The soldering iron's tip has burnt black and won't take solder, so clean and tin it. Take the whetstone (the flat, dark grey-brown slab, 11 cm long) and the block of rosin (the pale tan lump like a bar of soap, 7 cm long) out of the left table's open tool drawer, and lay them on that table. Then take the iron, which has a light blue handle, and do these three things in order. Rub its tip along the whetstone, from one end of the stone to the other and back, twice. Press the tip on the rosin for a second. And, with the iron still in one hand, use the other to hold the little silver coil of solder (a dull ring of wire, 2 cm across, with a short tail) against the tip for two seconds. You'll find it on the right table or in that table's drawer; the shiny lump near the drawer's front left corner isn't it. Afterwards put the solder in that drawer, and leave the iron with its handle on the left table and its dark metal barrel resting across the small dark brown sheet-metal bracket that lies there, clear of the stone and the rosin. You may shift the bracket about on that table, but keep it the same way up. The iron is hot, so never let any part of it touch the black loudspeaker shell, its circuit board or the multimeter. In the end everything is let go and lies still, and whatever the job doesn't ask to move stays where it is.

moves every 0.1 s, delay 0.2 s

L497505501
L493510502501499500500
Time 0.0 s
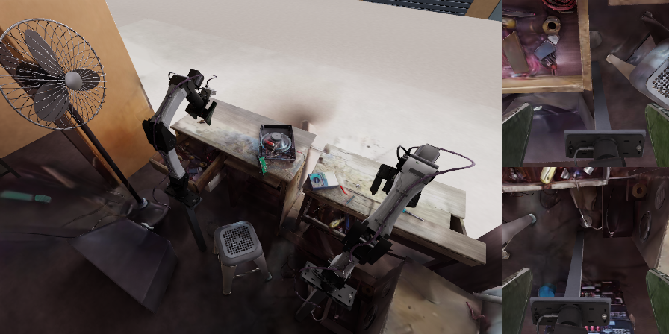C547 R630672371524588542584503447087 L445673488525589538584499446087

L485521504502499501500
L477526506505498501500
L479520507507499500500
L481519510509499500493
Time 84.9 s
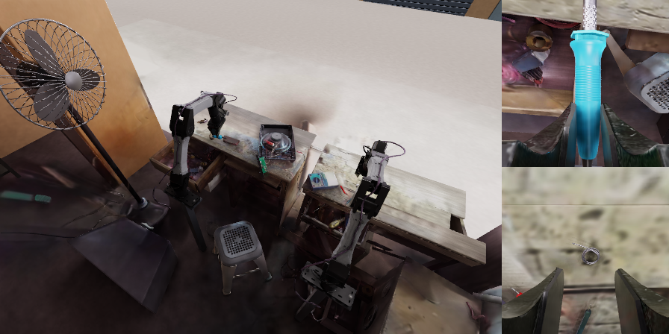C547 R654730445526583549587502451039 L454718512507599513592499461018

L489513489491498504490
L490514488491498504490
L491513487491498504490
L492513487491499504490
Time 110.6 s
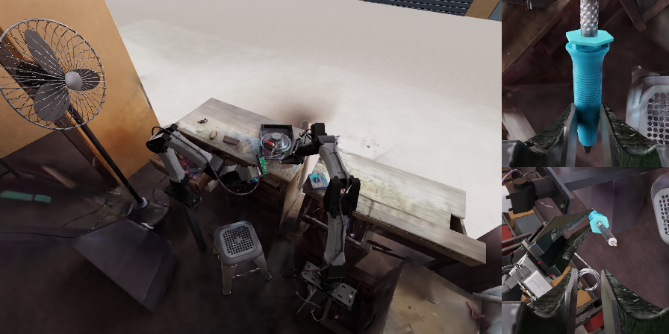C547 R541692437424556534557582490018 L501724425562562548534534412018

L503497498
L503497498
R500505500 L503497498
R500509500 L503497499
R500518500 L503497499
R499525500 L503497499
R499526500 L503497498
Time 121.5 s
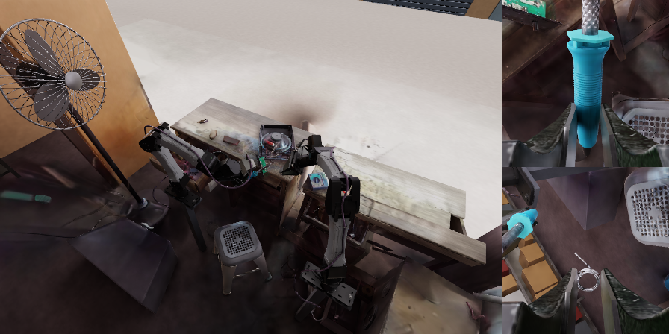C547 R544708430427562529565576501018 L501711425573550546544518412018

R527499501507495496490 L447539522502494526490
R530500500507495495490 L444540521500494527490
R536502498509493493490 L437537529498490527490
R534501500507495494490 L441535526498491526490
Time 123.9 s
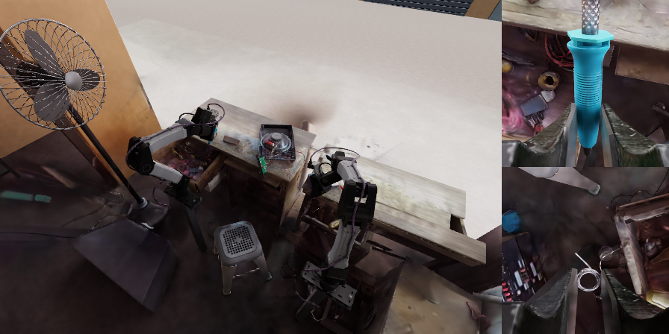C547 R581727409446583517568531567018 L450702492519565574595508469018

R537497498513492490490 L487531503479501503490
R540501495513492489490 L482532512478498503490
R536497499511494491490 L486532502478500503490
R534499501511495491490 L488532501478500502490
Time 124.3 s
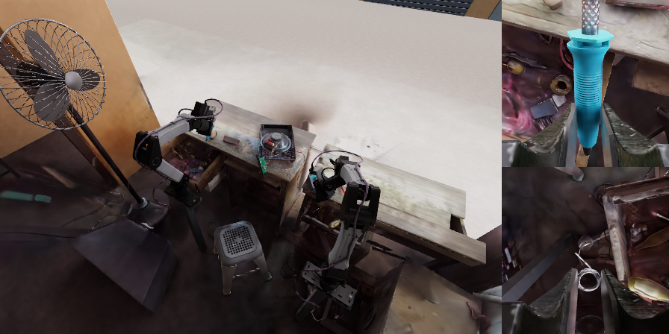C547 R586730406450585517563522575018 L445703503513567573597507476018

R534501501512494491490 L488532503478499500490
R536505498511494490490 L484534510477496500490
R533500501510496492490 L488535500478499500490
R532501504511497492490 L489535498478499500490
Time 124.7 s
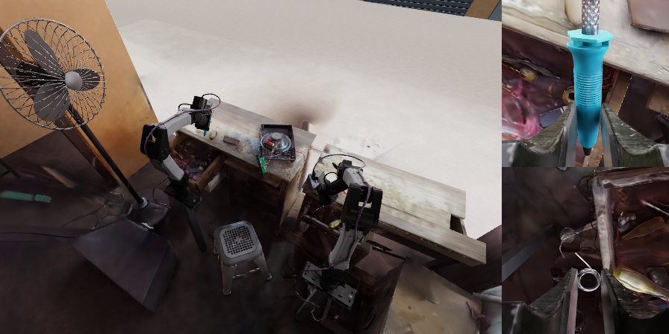C547 R591734403453587517558515580018 L440703514507569572599506484018

R530504505511497492490 L489534501477498498490
R531509503510497492490 L486535509476495498490
R529503505509498493490 L489537498476497498490
R529506508509499494490 L490540493475497498490
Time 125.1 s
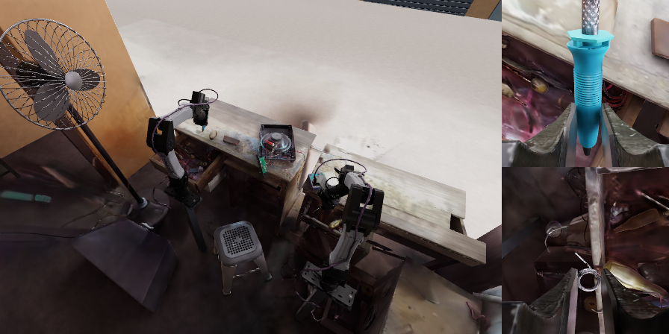C547 R594739402456588518554510584018 L435703526502570572600505492018

R528511508508500494490 L490540495474496497490
R527518506507500495490 L486541503473494496490
R525514506505500496490 L489544490472495496490
R524520508504501496490 L490550485471495495490
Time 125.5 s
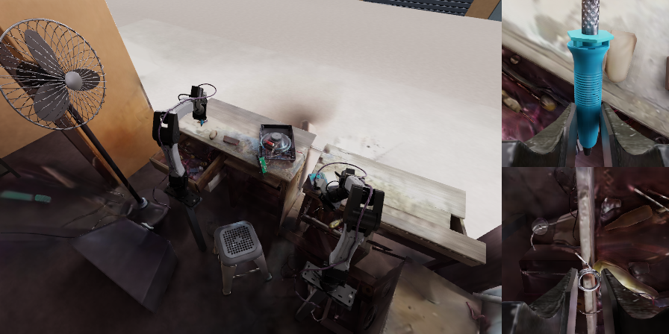C547 R596744402458588522552504586018 L430703540497570572600504500018

R523528509503502497490 L491552486470495495490
R522533506502502497490 L491551492471495495490
R522535506502502498490 L490557494470494495490
R523533508503503497490 L491562491469494494490
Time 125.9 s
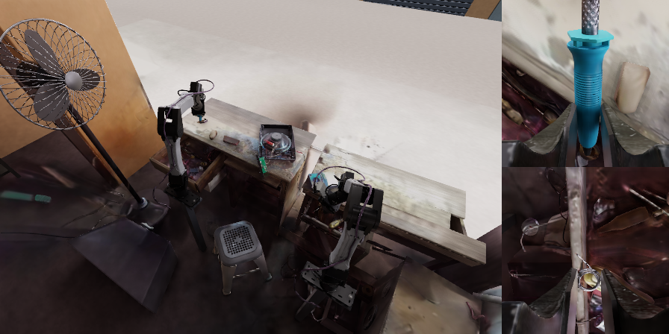C547 R597751403458588522551502586018 L427705549494571570600502507018

R523526509503503497490 L494560485470495494490
R523520508503503497490 L495564482470496494490
R522514507503503498490 L497564478471497494490
R522511505502503498490 L498563479472497495490
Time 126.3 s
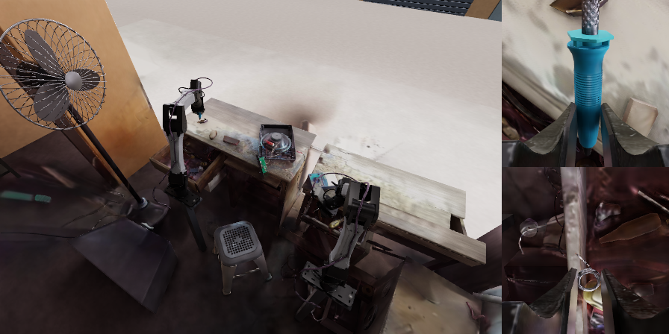C547 R597759404459588522551502586018 L423710560491574567599500513018

R520509503501503498490 L499563475472497495490
R520506501501503498490 L499560472472498495490
R519504501501503498490 L499557469472498495490
R519504500 L498555467473499496490
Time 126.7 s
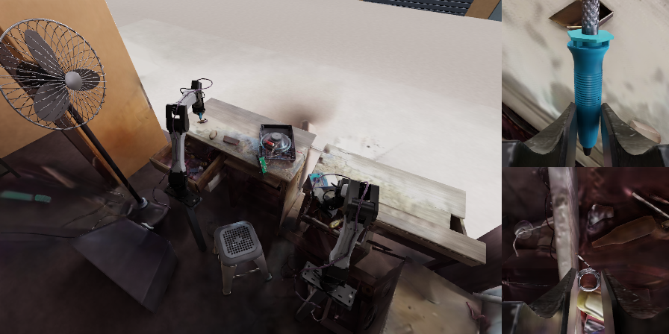C547 R598761405459588523551501586018 L422716567490575565599498517018

R519504500 L499554464473499496490
R519504500 L499554462472499496490
R519504500 L499553463473499496490
R518504499 L499553463473499496490
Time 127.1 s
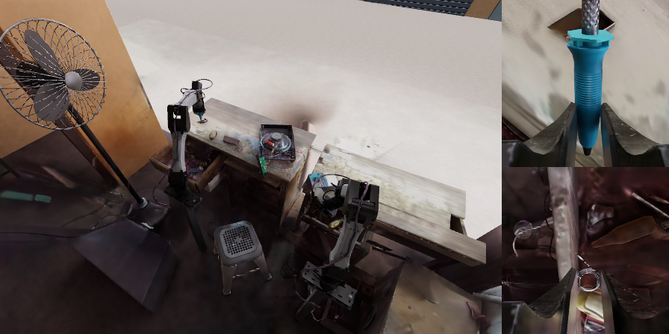C547 R598761405459588523551501586018 L422718570490575565598498518018

R519504499 L499554462472499496490
R519504499 L499552461473499496490
R518503499 L500551458473500496490
R519504499 L500550455472500496490
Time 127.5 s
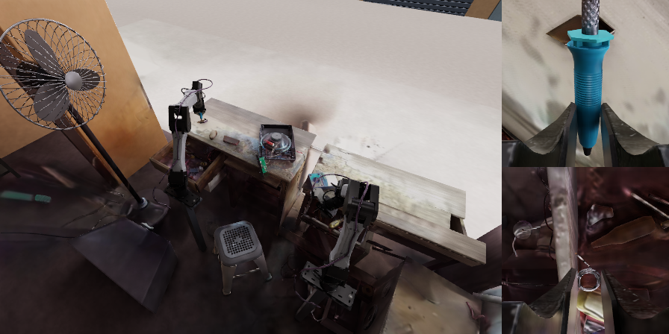C547 R598761405459588524551500586018 L422719572490575565598497519018

R519504499 L500550455473500496490
R518503499 L500550455473500496490
R518503499 L500550456473500496490
R519504499 L500550456473500496490
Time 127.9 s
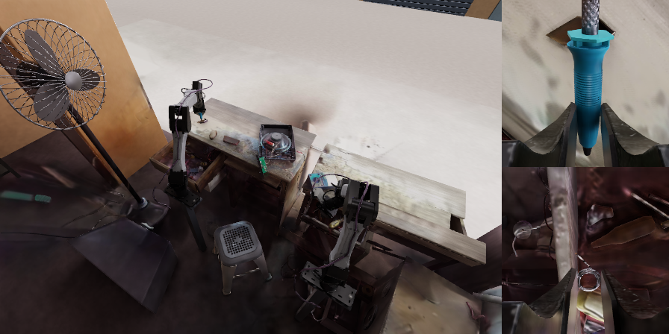C547 R598761405459588524551500586018 L421719572490576565598497520018

R519504499 L500550456473500496490
R519503499 L500550456473500497490
R518504499 L500550456473500497490
R518504499 L501546456474501497490
R519503499 L502540458476501497490
R519503499 L502536459477501497490
R519503499 L502536459477501497490
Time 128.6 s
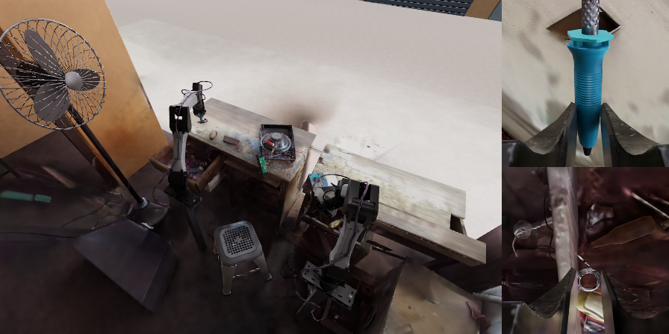C547 R598761405459588524551500586018 L421722571489578562598497520018

R519503500 L502536459477501497490
R519503500 L502536459477501497490
R516503501 L502536459477501497490
R512502502 L501535460477501497490
R512502502 L500530463479501498490
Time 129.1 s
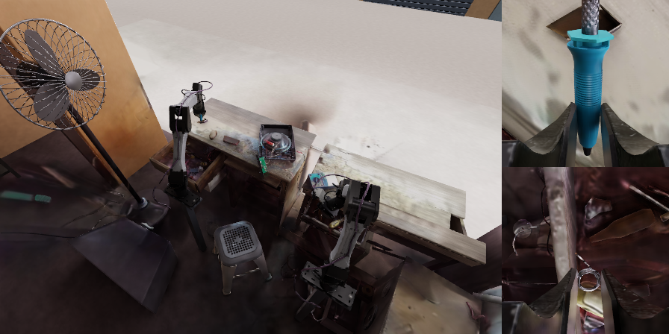C547 R600762405460588524552500585018 L421724570489579560598497521018

R512502502 L500522467483501499490
R512502502 L501513471486501499490
R512502502 L501510473487501499490
R512502502 L500509473488501500490
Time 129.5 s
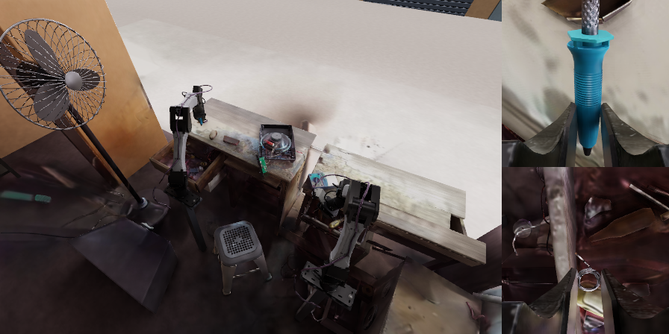C547 R600762405460588524552500585018 L421729568491583554598497520018

R511501502 L500509473488500500490
R508499504 L500509473488500500490
R504497506 L500509473488500500490
R503497506 L500509473488500500490
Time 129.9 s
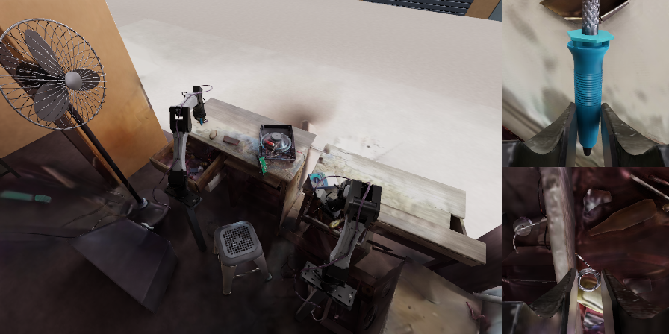C547 R602763404461589524553501585018 L421729568492583554598497520018

R503497506 L500509473488501500490
R502497506 L500509474488501500490
R502497506 L500509475488501500490
R502497506 L499509475488501501490
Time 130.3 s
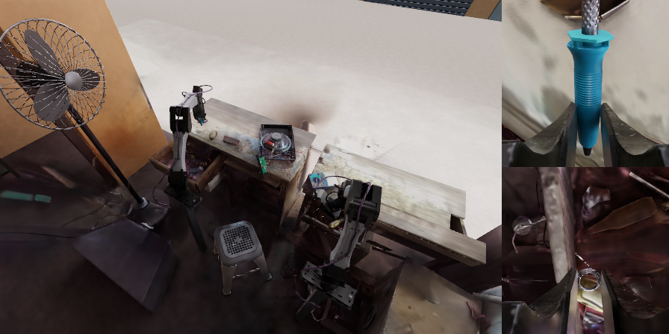C547 R602763404461589524553501585018 L421729567492584554598497520018

R502497505 L499508476489501501490
R502497506 L499508477489501501490
R502497505 L499508477489501501490
R502497505 L499508477489501501490
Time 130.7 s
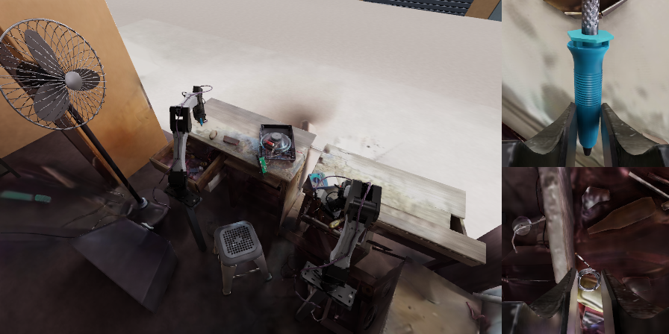C547 R602763404461589524553501585018 L421730566492585553598497520018

R502497505 L499507477489501501490
R502497505 L499507478490501501490
R502497505 L499506479490501500490
R502497505 L500506481491501500490
R501498503 L500506481491501500490
L499505482492500501490
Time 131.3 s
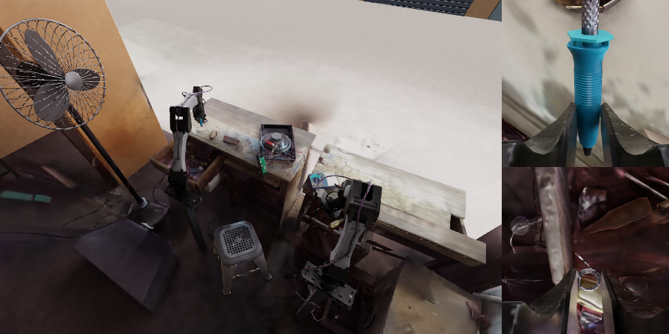C547 R603762405461589525553499585018 L421730566492585551598497520018

L499505482492500501490
L499505482492500501490
R500504502 L500506489495501500490
R500509504 L501507496499501500490
R501517507 L502514496
R500522510 L502520495500500501490
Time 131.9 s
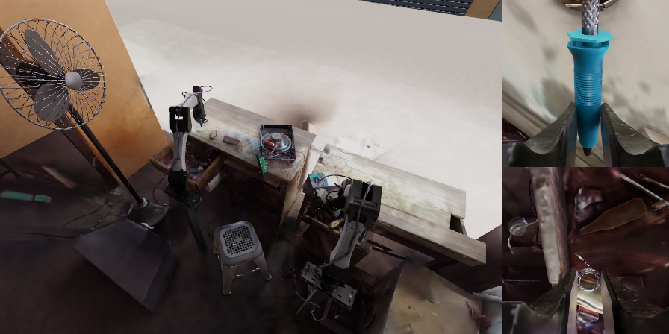C547 R603763405461589525553500585018 L421730565492586551598497520018

R500516509 L501513495
R500514507 L502510495
R500513506 L503504496
R499513504 L503502496
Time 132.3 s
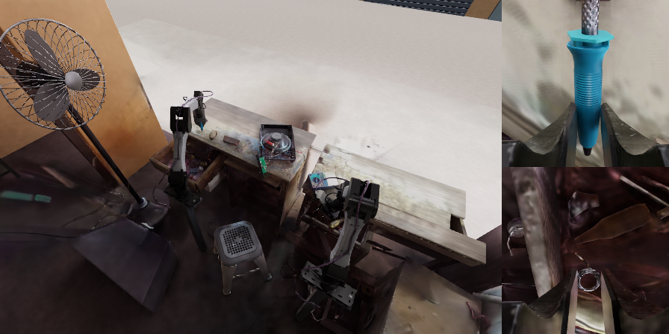C547 R604769407461589524553500585018 L421738564492587549598498520018

R499514503 L503499494501501501490
R498511502 L503494496
R498511501 L503494494
R498508501 L503494492
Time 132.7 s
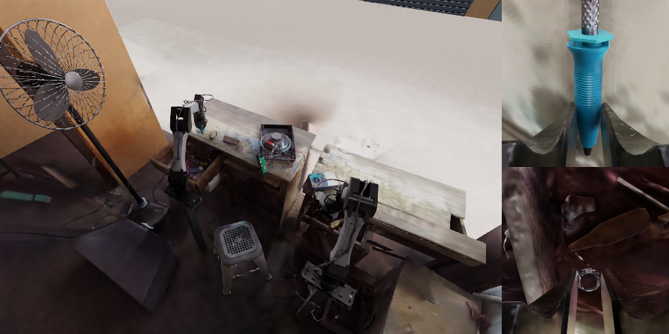C547 R604773408461589524553500585018 L421743564492586550598498520018

R497508500 L503497490
R497509499 L503500489498501501490
R497509498 L503500489
R497508498 L502501488497500501490
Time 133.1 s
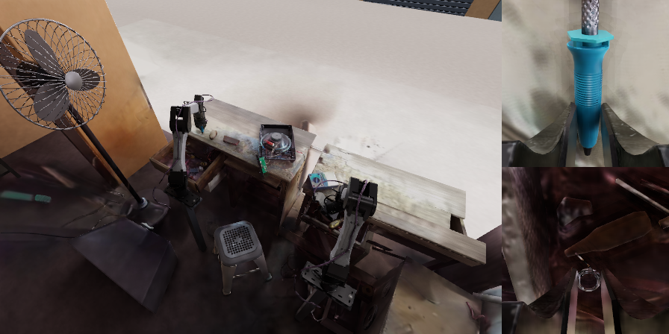C547 R604775408461589525553499585018 L421743564492585552598497520018

R497508498 L503502487497501501490
R497508498 L502502487496500501490
R497508498 L502502487496500502490
R497508498 L502502487496500502490
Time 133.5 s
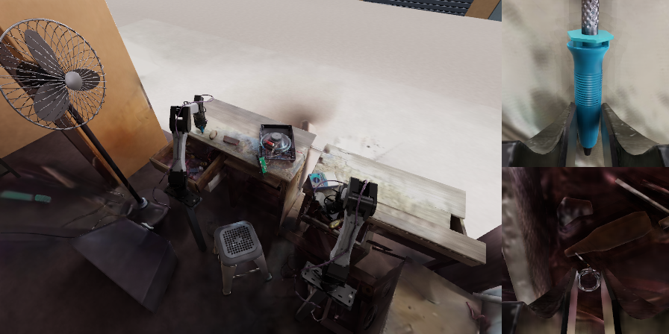C547 R604775408461589525553499585018 L421743564492585553598497520018

R497508498 L502502487496500502490
R497508498 L501503487496500501490
R497508498 L501502487496500501490
R497508498 L501503487496500502490
R497508498 L502502487496500502490
R497508498 L502503487496500502490
R497508498 L501503487496500501490
R497508498 L501503487496500502490
R497508498 L501502487496500502490
R497508498 L501502487495500502490
R497508498 L500503487495500502490
R497510497 L501504487495500502490
R497512497499500501490 L501505487495500502490
R497514497 L501506487495500502490
R496515496 L501506487495500502490
R496514496 L501506487495500502490
R496513496 L501507487495500502490
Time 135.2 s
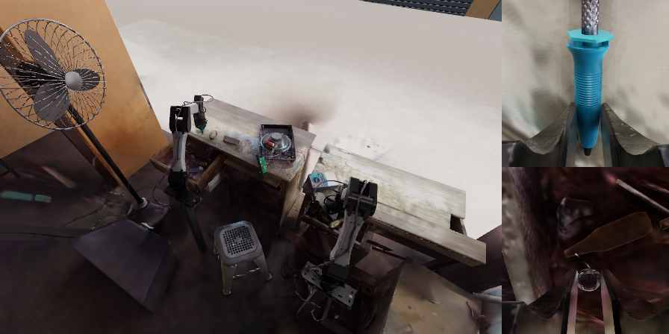C547 R604775408461589525553499585018 L421743564492585553598497520018

R496513496498500501515 L500506487495500502527
R496512496498500501515 L500506487495500502527
R496512496499500501513 L500506487495500502523
R498508498 L500503490496500501500
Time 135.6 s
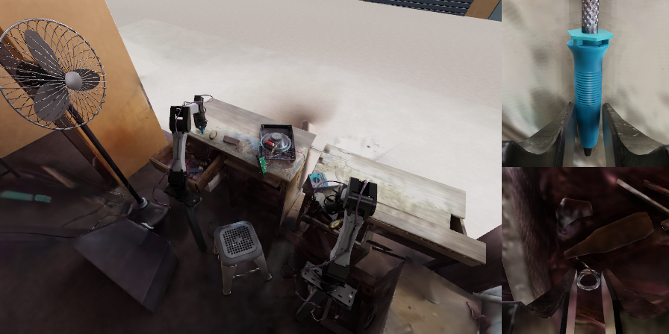C547 R604777408461589524553501585030 L421744563492585552598497520043

R498508498 L500502490496500501500
R498509498 L500502490496500501500
R498508498 L501502490496500502500
R498504498 L501498490497500501500
R498499498501500499500 L501493490
R498487498504500498500 L500480490500500501500
R498475498507500497500 L500467490503500501500
R497461498508500497500 L500453491506500501500
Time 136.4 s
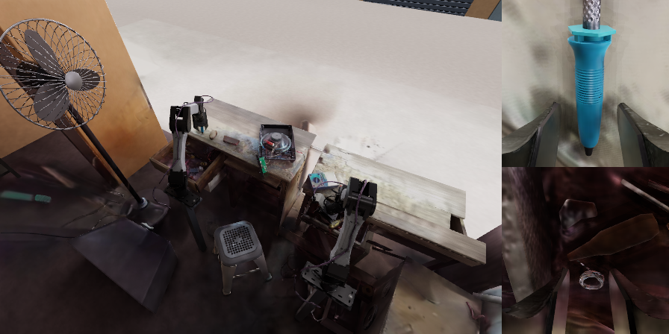C547 R604777408461589525553499585031 L421743562492585552598497520044

R498446500508500497500 L500441494509500501500
R498432502505499498500 L499434499513501502500
R495427495500499500500 L498435501514502504500
R491429486493500503500 L497439506516503506500
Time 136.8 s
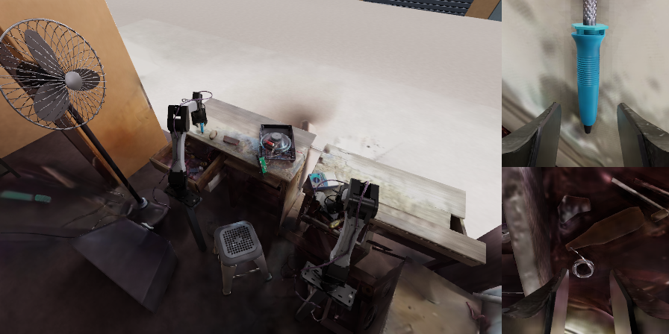C547 R605764410464587533553490584031 L421728563492579561598494520044

R490429485491500504500 L496442512517504508500
R489442482491500504500 L496457513513504507500
R488456480492499503500 L496470512509503506500
R488468478492499503500 L497478511506502505500
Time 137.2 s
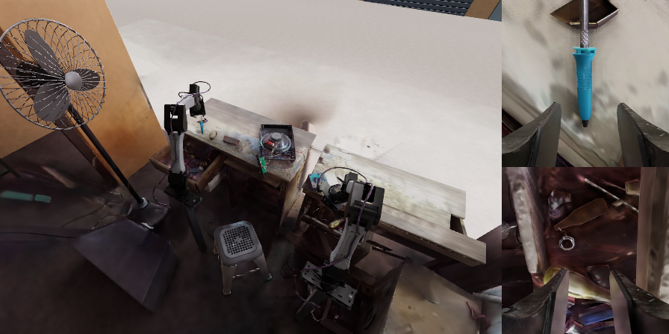C547 R605747411463588531553492584031 L421716566492570571598495517044

R489472481493499503500 L497479512506501505500
R491471487496500502500 L498482512505501504500
R492472490 L497488509503501504500
R493472490 L497493510502501504500
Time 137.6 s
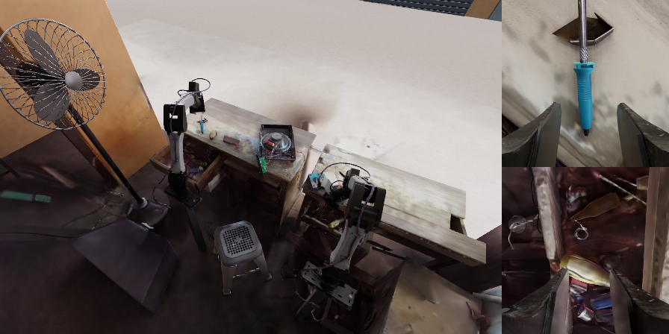C547 R604745408461589526553498585031 L420711568492567573599495515044

R493470491499499501500 L497499510501501504500
R493469493 L498503509500501504500
R494472493 L498504506499500504500
R493475492 L498503505499500503500
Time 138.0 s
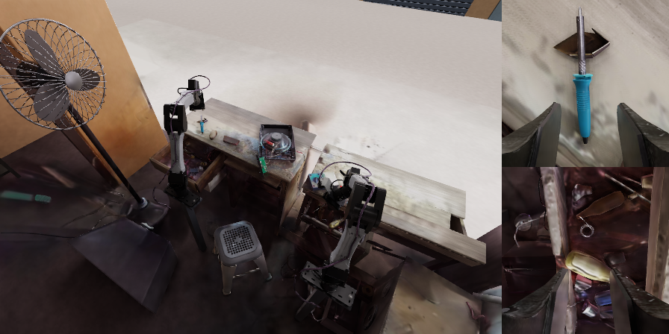C547 R604743407461589525553500585031 L420709570492565575599495515044

R493477492 L498500504499500503500
R493477493 L498501502499500503500
R494477493 L498503501498500503500
R494477494 L498505500498500503500
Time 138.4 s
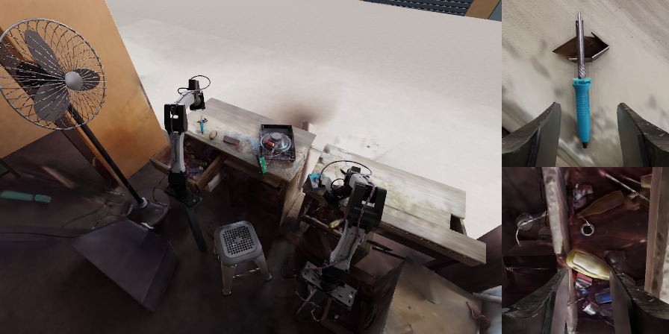C547 R603742407461589524553501585031 L420709571492565576599495515044

R495480495 L498505500498500503500
R495484495 L498504500498500503500
R494486494 L497505500498500503500
R495486495 L498505500498500503500
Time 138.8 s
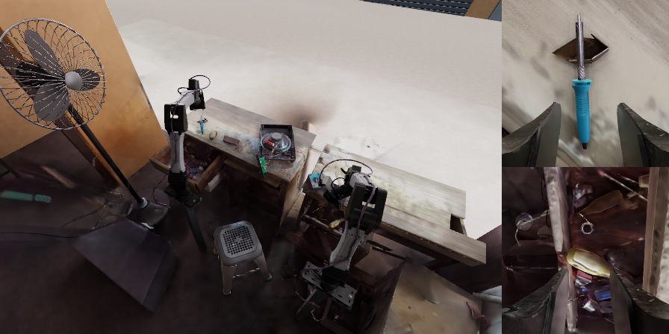C547 R603740407461589525553500585031 L420709571492565576599495515044

R495486495 L498505500498500503500
R495486495 L498505500498500503500
R495486495 L498505500498500503500
R495486495 L497505500498500503500
R496487496 L498504500498500503500
R496490497 L498503499498500503500
R497491497
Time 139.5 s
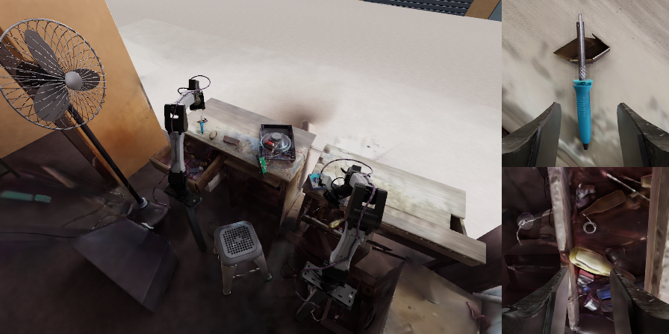C547 R603739406461589524553500585031 L420710572491565576599496515044

R497491497
R497491497 L499501498
R497491497 L499501498
R497491497 L500501498
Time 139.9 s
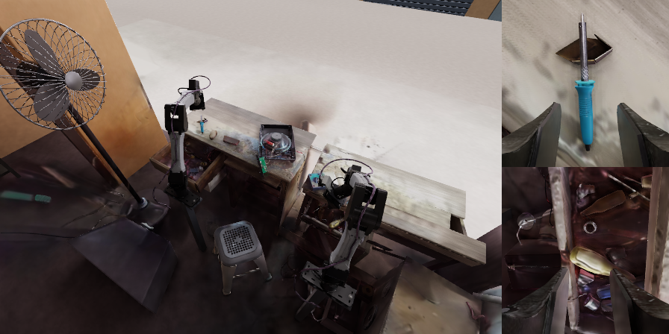C547 R603739406461589524553500585031 L420709572490565576599497515044

R497491497 L500503498
R497492498 L500503498
R498494499 L499503499
R498497499 L499502499
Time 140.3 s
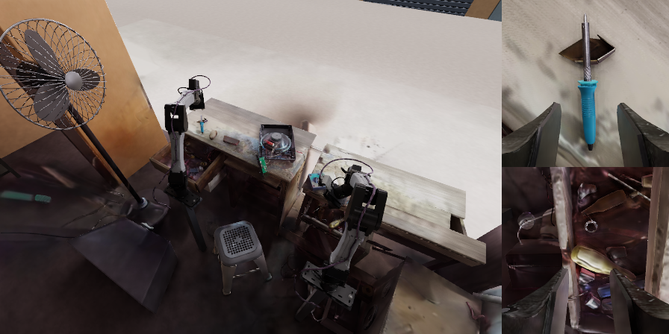C547 R602737406461589524553500585031 L419709572490565575599498515044

R499499500 L500502499
L501502499
hold
hold
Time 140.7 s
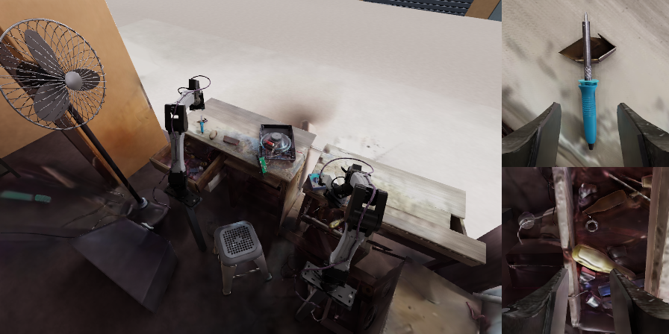C547 R602737405461589524553500585031 L419710572490565575599499515044

hold
hold
hold
hold
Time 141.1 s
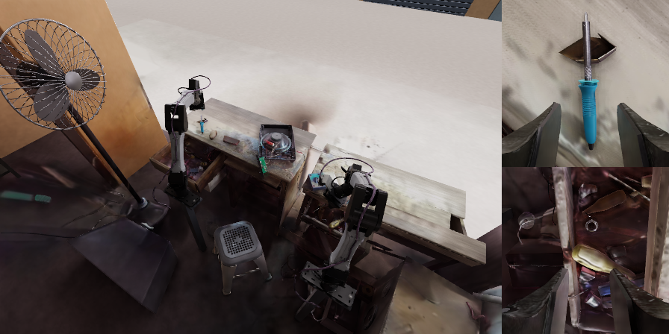C547 R602736406461589524553500585031 L419710572490565575599499515044

hold
hold
hold
hold
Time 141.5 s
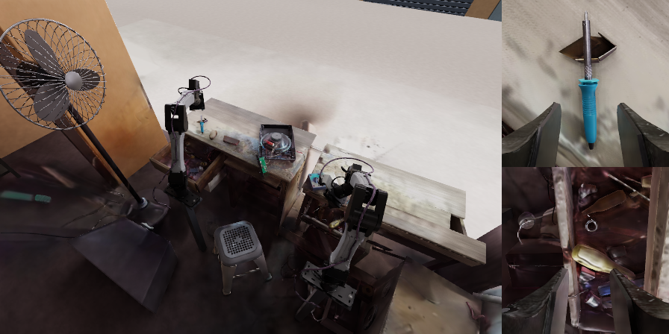C547 R602736406461589524553500585031 L419710571490566575599499515044

hold
hold
hold
hold
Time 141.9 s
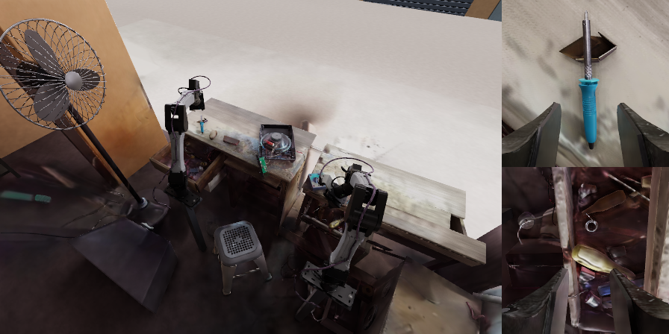C547 R602736406461589524553500585031 L419710571489566575599499515044

done
